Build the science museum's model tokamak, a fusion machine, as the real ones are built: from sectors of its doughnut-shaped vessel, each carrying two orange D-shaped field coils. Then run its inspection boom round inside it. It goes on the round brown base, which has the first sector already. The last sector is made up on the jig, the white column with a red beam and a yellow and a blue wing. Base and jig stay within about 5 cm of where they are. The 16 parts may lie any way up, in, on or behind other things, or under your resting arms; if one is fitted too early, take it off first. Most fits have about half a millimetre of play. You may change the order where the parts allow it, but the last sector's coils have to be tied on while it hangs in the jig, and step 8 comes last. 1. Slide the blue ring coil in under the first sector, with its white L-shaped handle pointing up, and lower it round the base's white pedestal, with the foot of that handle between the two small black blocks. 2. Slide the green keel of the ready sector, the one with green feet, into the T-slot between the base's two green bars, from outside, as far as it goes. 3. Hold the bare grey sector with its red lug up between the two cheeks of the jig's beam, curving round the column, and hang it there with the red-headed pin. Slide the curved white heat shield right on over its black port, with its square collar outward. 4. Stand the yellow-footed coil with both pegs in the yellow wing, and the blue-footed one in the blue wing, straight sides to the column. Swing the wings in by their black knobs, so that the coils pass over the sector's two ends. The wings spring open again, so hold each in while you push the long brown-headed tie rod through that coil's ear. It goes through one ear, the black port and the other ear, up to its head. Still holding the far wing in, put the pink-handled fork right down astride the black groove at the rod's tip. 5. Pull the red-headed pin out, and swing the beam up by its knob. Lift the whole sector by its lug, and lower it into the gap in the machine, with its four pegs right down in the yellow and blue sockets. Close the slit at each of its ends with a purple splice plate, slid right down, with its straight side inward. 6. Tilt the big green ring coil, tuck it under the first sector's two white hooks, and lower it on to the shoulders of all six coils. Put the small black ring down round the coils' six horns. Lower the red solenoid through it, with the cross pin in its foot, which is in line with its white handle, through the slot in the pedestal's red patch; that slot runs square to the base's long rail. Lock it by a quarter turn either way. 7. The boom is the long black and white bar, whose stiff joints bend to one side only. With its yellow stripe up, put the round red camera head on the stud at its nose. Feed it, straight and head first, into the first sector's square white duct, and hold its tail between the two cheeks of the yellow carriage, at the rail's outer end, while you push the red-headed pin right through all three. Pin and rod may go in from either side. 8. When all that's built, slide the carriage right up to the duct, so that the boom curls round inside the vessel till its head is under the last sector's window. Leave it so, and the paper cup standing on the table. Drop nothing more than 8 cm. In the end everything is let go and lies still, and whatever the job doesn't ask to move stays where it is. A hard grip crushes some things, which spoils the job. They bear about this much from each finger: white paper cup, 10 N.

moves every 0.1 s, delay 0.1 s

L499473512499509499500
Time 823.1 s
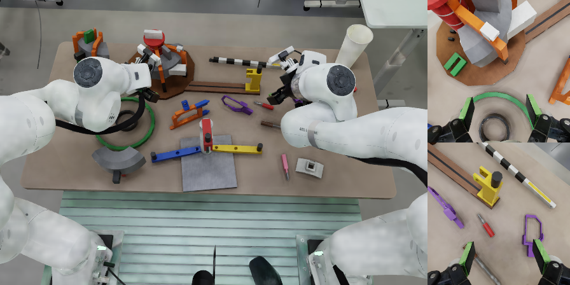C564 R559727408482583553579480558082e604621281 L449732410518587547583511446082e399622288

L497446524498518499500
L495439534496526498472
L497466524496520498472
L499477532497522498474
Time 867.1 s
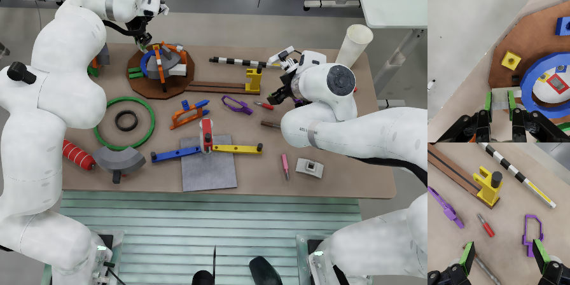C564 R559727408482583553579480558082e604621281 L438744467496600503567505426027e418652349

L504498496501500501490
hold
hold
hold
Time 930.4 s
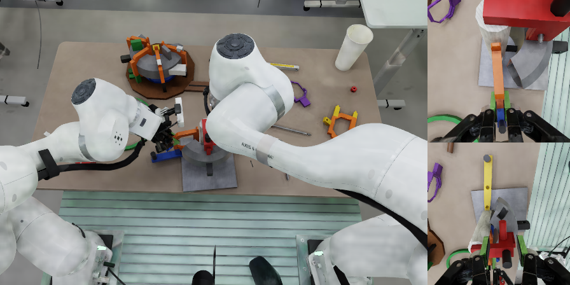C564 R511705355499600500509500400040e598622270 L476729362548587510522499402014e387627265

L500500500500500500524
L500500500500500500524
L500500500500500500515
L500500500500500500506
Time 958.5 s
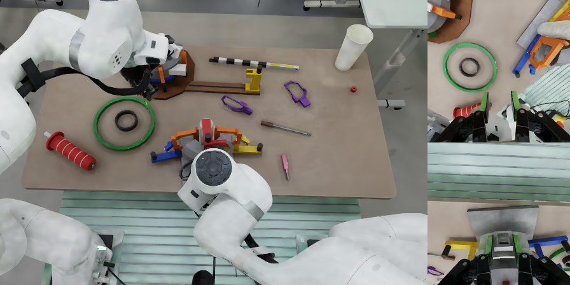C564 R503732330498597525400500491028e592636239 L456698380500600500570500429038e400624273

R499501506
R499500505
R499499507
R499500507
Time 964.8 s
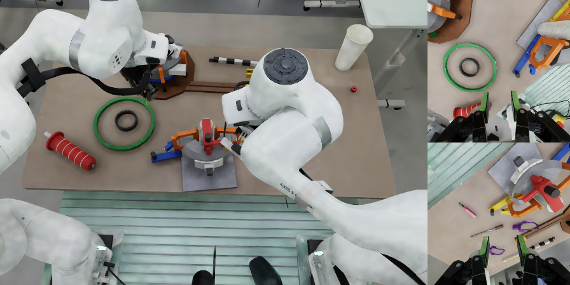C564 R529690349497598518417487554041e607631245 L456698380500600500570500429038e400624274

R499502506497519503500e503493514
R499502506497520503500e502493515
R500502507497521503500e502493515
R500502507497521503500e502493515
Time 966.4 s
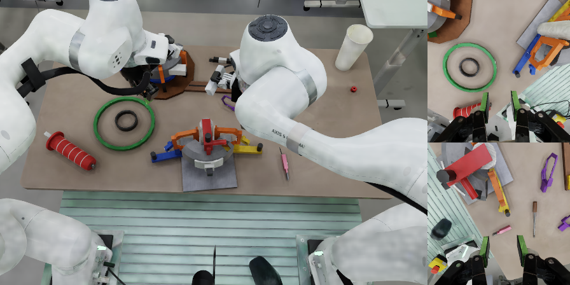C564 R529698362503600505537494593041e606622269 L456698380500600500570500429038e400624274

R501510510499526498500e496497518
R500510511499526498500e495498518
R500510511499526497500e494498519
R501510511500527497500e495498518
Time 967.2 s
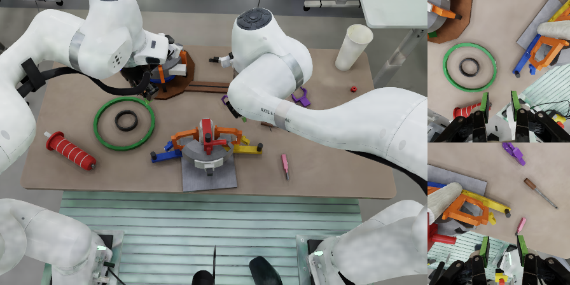C564 R531707371511599498591491540041e601621283 L456698380500600500570500429038e400624274

R502512511501526495500e492501517
R503513511502526495500e492501516
R503513509503525495500e493501515
R503513509503525495500e493502515
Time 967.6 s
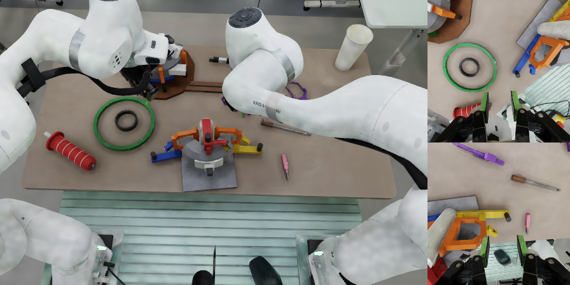C564 R532713375516599495599484503041e598621289 L456698380500600500570500429038e400624274

R503513510503525495500e492502515
R503514511503524495500e491503516
R503514510503523494500e491503515
R503513509504523494500e491503514
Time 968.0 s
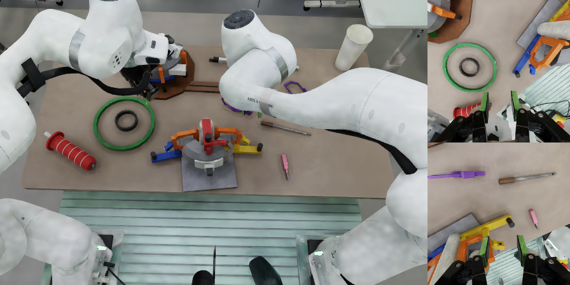C564 R534718379521597492592478467041e595622295 L456698380500600500570500429038e400624274

R504512509505523494500e491503513
R504512509505523494500e492503512
R504513509505522494500e491504513
R504514509505521494500e490504513
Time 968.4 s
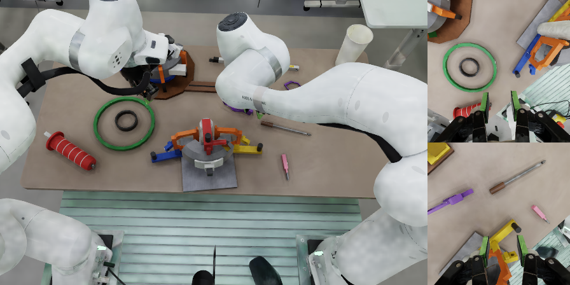C564 R536724382526596490573474437041e592623300 L456698380500600500570500429038e400624274

R504513508505520493500e491504512
R504511507505520494500e491504511
R504511507505519494500e491505510
R505511507506518494500e492504509
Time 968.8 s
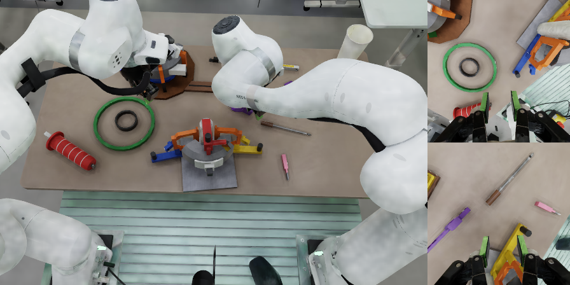C564 R537729385531594489549474417041e588625305 L456698380500600500570500429038e400624274

R504511507506518494500e491504509
R504511507506517494500e491505509
R504510507506516494500e491505508
R504509506506515494500e492504507
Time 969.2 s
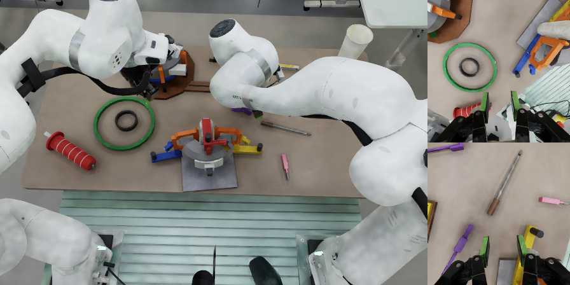C564 R539734388536593488524478405041e585627308 L456698380500600500570500429038e400624274

R504508505506515495500e493504507
R505508506506514495500e494504507
R504508505505512495500e493504506
R503508505505511495500e493504506
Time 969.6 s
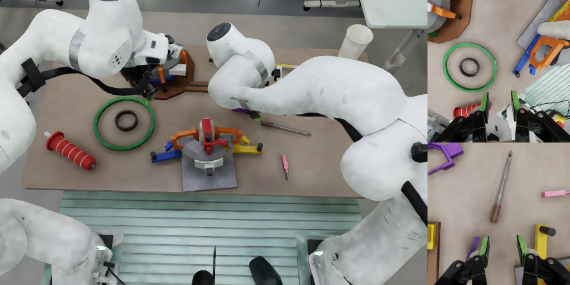C564 R541737390540591488503485401041e583628311 L456698380500600500570500429038e400624274

R503507505505511496500e494504505
R503505504505510496500e495503504
R503505504505509497500e495503504
R502505503504508497500e495503504
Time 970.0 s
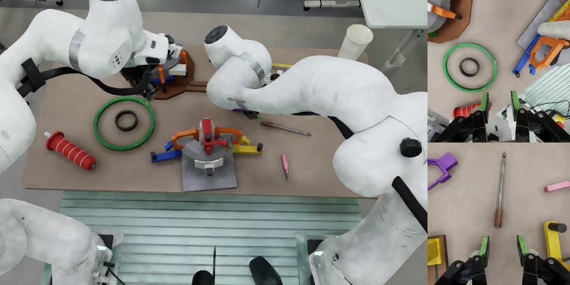C564 R543740392543589488487492401041e581630313 L456698380500600500570500429038e400624274

R503505503503507497500e495503504
R503504504503506497500e496503503
R502503503503505497500e496502502
R501502501503504498500e498501501
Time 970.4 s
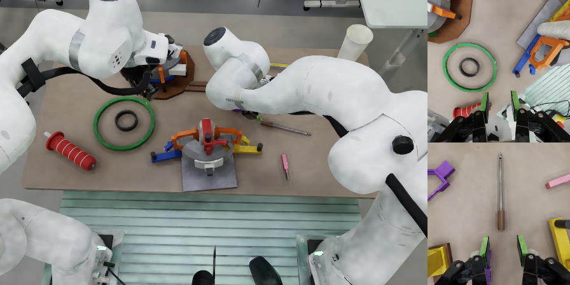C564 R544742393545588487478497403041e579631314 L456698380500600500570500429038e400624274

R501501501502503499500e498501501
Re499501501
Re499501501
hold
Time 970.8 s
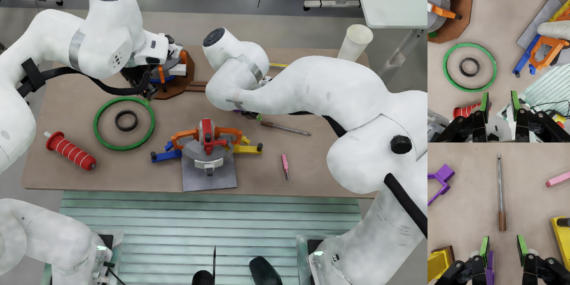C564 R544742393546588488475500403041e579631314 L456698380500600500570500429038e400624274

hold
hold
hold
R506511499
R510520497
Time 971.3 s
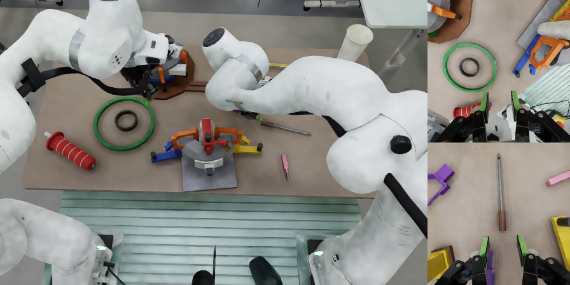C564 R544742393546588488474500403041e579631314 L456698380500600500570500429038e400624274

R512523497
R506511499
R505506499
R506508499
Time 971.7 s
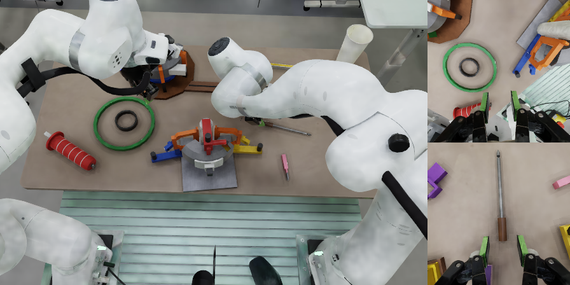C564 R547749392546588488474500403041e579631315 L456698380500600500570500429038e400624274

R507511498
R505509500
R503506500
R502504500
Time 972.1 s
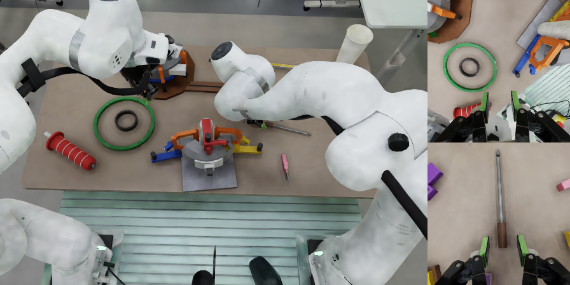C564 R549753392546588488474500403041e579632315 L456698380500600500570500429038e400624274

R503504500
R503505500
R504506500
R503505500
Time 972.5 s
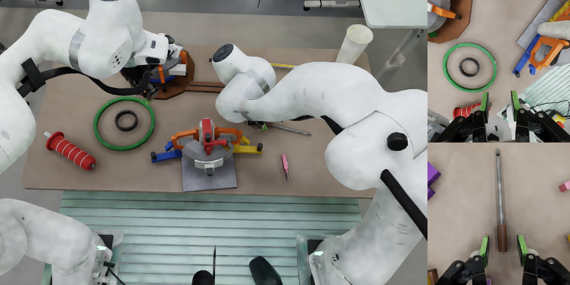C564 R550755391546588488474500403041e579632315 L456698380500600500570500429038e400624274

R502501500
Re497500496
R501499500500500500460e497500496
R499500499500500501460
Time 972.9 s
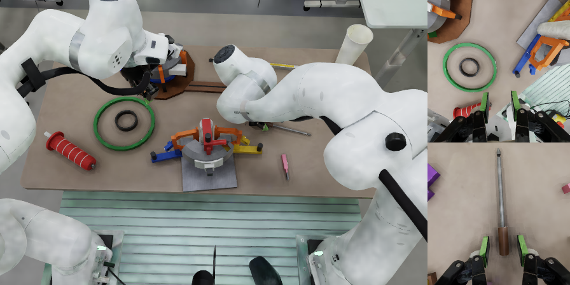C564 R551755391546588488474500403040e578632315 L456698380500600500570500429038e400624274

R499501500500500501461
R501500501500500500470
R500499499500500500478
R499499499500500500485
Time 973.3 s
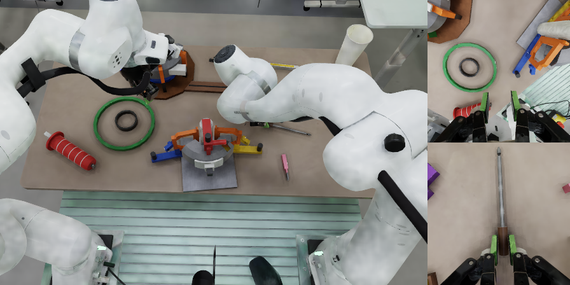C564 R551756391545588488474500403015e578632315 L456698380500600500570500429038e400624274

R500499500500500500485
R501500500500500500485
hold
hold
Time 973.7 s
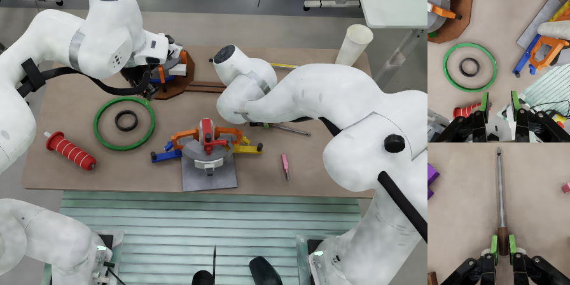C564 R551756391545588488474500403015e578632315 L456698380500600500570500429038e400624274

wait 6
R500492500
R500484500
R501472499498498500490
R503467499496497500490
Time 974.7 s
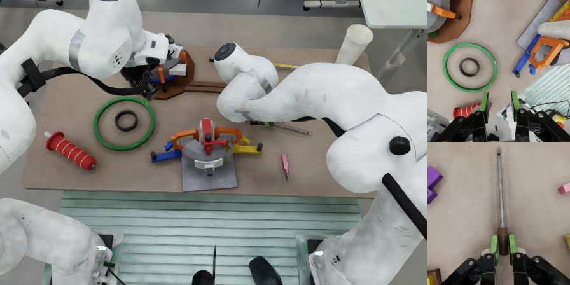C564 R551751391545588488475500403015e579631313 L456698380500600500570500429038e400624274

R510470495488487504490
R517475491480478508490
R524479489476473512490
R524478489476472513490
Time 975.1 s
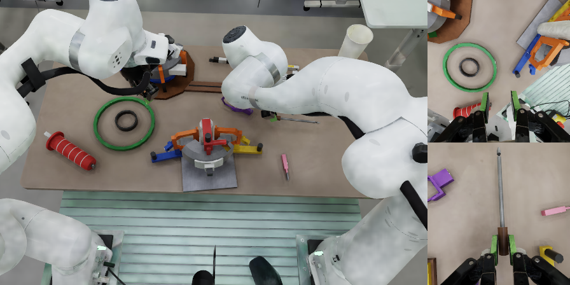C564 R556740388542589480499479402015e585627310 L456698380500600500570500429038e400624274

R522479487477472516490
R523480487478471517490
R524482488480471520490 L522499498498516502500
R523483488482471521490 L544498496496533505500
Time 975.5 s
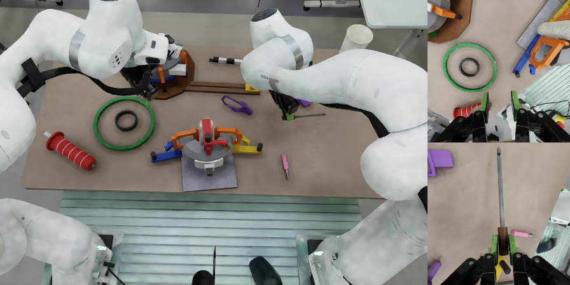C564 R565731383532589467546454424015e592625306 L457698379500600499567499426038e401624275

R522485488484472522490 L558502496495538508488
R523485488485472523490 L554506499495537508488
R523486488486472525490 L551510498495537507479
R523486488488472526490 L554511496496538506488
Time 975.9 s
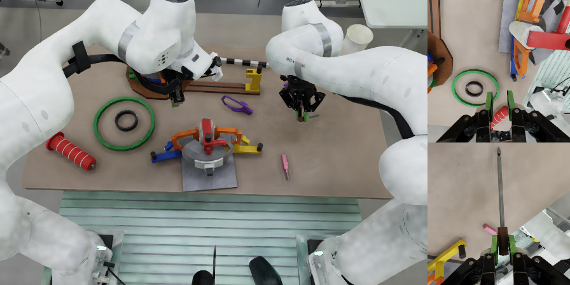C564 R574725378519588457585463463015e599623302 L479700377490599495518497402025e408623290

R523488488491472527490 L555514496496538506480
R522489488493473528490 L554516497496538507490
R523490489495473529490 L553519498496538507486
R523490489497473529490 L555522498496537507495
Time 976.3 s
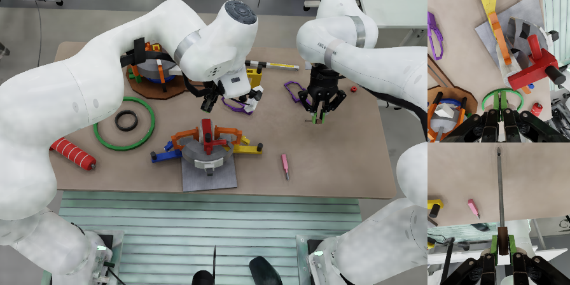C564 R584720373503587450600500506015e606622298 L502707375479598498462490408005e421627306

R522492489499474529490 L554526498496537507495
R521493488501474530490 L555529499496538507500
R522496489504474530490 L552534499496536506500
R522497489505474530490 L549537499497534506500
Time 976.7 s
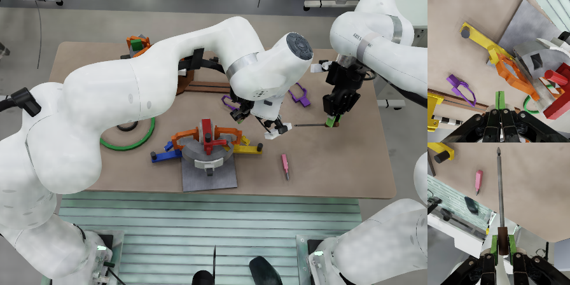C564 R593717369486584448580541543015e612622293 L525719373471595506420480443000e437638319

R521499489507475530490 L537535500498526505500
R521501490509476530490 L528531500498519504500
R518504491512477529490 L515520502498512502500
R517505491514478529490 L510513502499508501500
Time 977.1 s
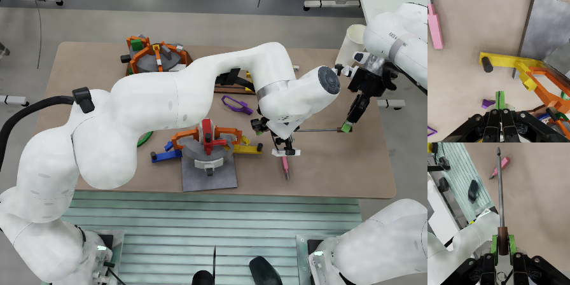C564 R601717365468580449535560572015e617622289 L540734372468594513407472475000e449649325

R513508494513481524490 L504504501500504500500
R511509495511484520490
R508511497507491511490 L500498501
R508512497503496505490
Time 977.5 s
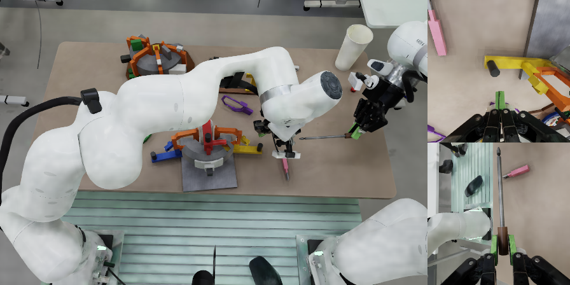C564 R606720362455575452496552586015e622623286 L541737373469594514406472480000e451652326

R506508499
R503503500
hold
hold
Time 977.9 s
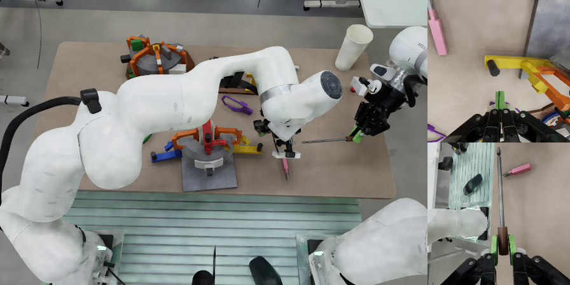C564 R608723361454575452492550586015e622623286 L541736373469594514406472480000e451651326

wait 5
L500512500
L501524501
L501530501
L501525501
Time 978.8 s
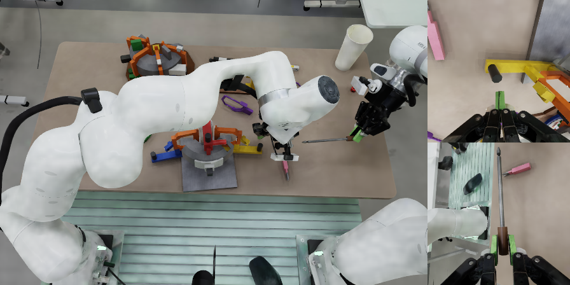C564 R608722361454575452492550586015e622623286 L541742372469594514406472480000e451652326

L500511494501500500500
L501504488502500500500
L500500478505500501500
L499499472507501502500
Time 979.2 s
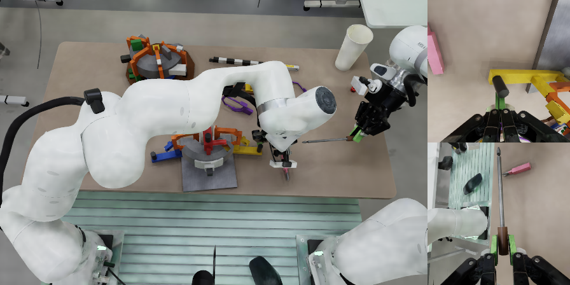C564 R608722361454575452492550586015e622623286 L541747369468593516406472479000e452652325

L497500468508501502500
L495500469507501502500
L491500472507501502500
L489500472507501502500
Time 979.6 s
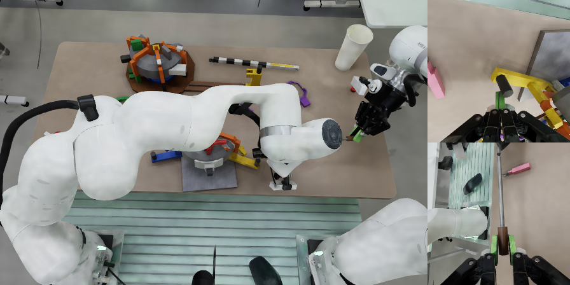C564 R608722361454575452492550586015e622623286 L540747357466590526407471478000e451647319

L487500472507501501500
L486500473507500501500
L490500485504500501500
L491500487503500501500
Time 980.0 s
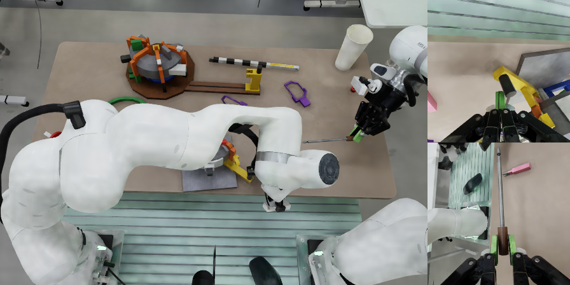C564 R608722361454575452492550586015e622623286 L535746346464586535407471476000e449642313

L490500489503500501500
L488500485504501501500
L492499489503501501500
L494500493502500500500
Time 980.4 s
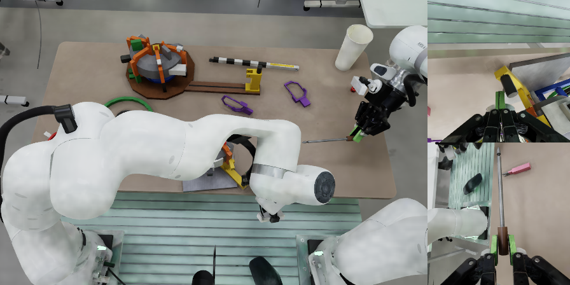C564 R608722361454575452492550586015e622623286 L531746341463584540407471476000e447640309

L494501496502499501500
L494500494
L495499494502500501500
L497499496
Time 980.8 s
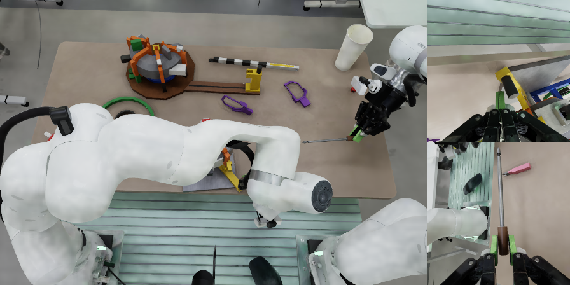C564 R608722361454575452492550586015e622623286 L529747339462583542408471475000e446639308

L496499496
L496500496501500500500
L495500496
L497500497
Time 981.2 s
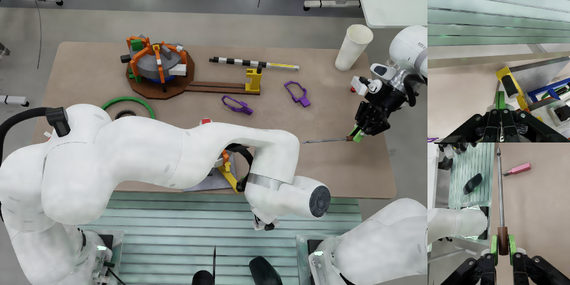C564 R608722361454575452492550586015e622623286 L528746337463582543408471475000e445638307

L497500497
L497500497
L497500497
L497500497
L497500497
L497500497
L497500497
L497500497
L497500497
R473505491 L497500497
R447510483 L497500497
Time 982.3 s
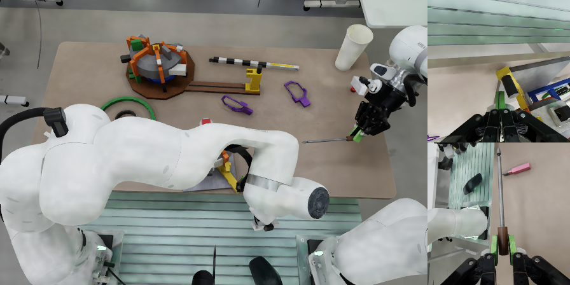C564 R607723361454575452492550586015e623623286 L528746337463582544407472475000e445638307

R430514477 L497500497
R435514479 L497500497
R438512480 L497500497
R436512481 L497500497
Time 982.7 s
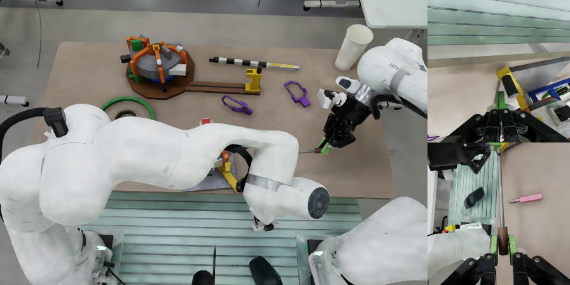C564 R582727352454575452491550586015e626624279 L528746337463582544407472475000e445638307

R445511483 L497500497
R455509486 L497500497
R470505491 L497500497
R479503494 L497500497
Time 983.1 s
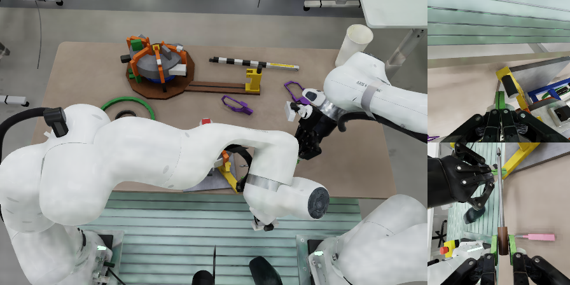C564 R561732345455575452492550586015e626624279 L528746337463582544407472475000e445638307

R491500498 L497500497
R496500499 L497500497
L497500497
L497500497
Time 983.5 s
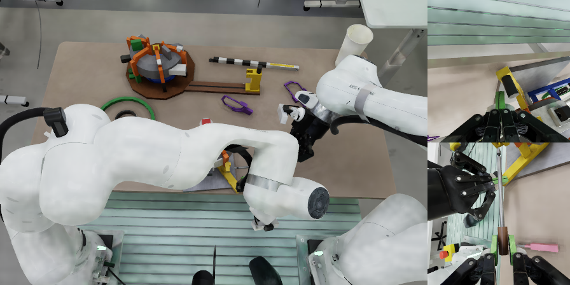C564 R557732344455575452492550586015e626624279 L528746337463582544407472475000e445638307

L497500497
L497500497
L497500497
L497500497
L497500497
L497500497
R498501499 L497500497
R496503498 L497500497
R494503498 L497500497
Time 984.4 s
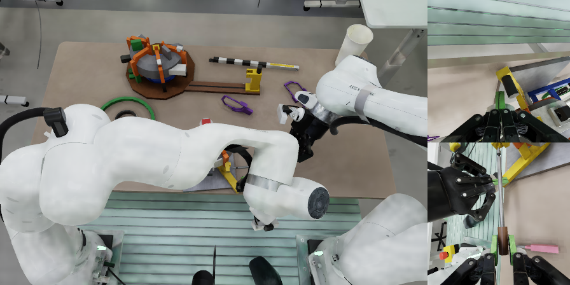C564 R557732344454575452492550586015e626624279 L528746337463582544407472475000e445638307

R494501499 L497500497
R495500500 L497500497
R495500500 L497500497
R494501501 L497500497
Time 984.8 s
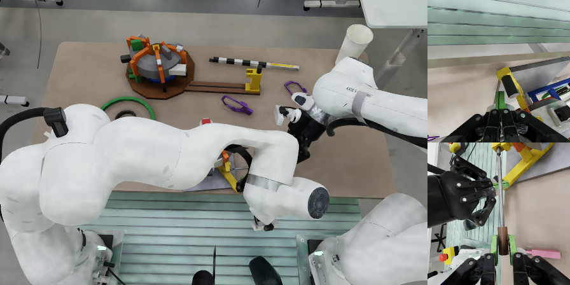C564 R554733343454575452492550586015e626624279 L528746337463582544407472475000e445638307

R494501500 L497500497
R494501500 L497500497
R494500500 L497500497
R493500500 L497500497
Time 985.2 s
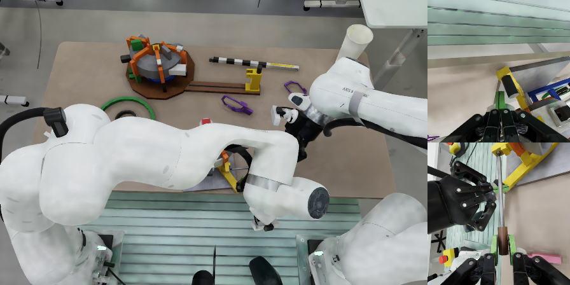C564 R552733343454575452492550586015e626624280 L528746337463582544407472475000e445638307

R492501500 L497500497
R494501501 L497500497
R494501501 L497500497
R494500501 L497500497
